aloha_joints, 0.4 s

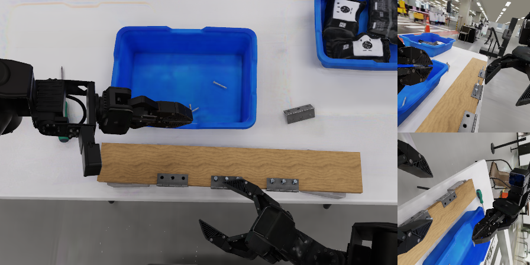R joints -18 -58 78 -129 -33 12 -17, 244 21 98, 44 75 -50, 86 -51 0, 80. L joints -40 47 -54 -70 -40 -62 -7, 406 80 135, 9 -91 -40, -29 36 -88, 3. Camera 152 5 854, 29 6 -95, 4 -100 -5
[-0.690, 0.816, -0.948, -1.213, -0.698, -1.090, -0.117, 0.03, -0.318, -1.021, 1.368, -2.251, -0.568, 0.208, -0.295, 0.76]

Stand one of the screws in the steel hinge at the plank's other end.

[-0.520, 0.909, -0.948, -1.307, -0.405, -1.008, -0.146, 0.00, -0.318, -1.021, 1.368, -2.251, -0.568, 0.208, -0.295, 0.76]
